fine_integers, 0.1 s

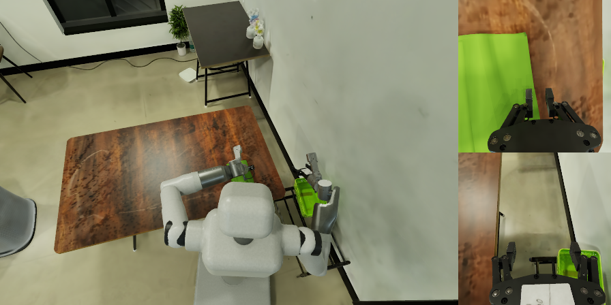R 462 -330 111, 79 20 -58, 26 -97 2, 70. L 468 -53 37, 46 -30 -84, 20 -88 42, 17. Camera -195 42 1259, 53 2 -85, 6 -100 2
46226,-32970,11086,-26849,-3680,-13857,6980,46842,-5330,3715,26587,4221,6018,1731

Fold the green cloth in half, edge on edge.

46226,-32970,11086,-26849,-3680,-13857,6980,46849,-5324,3722,26588,4212,6026,2370
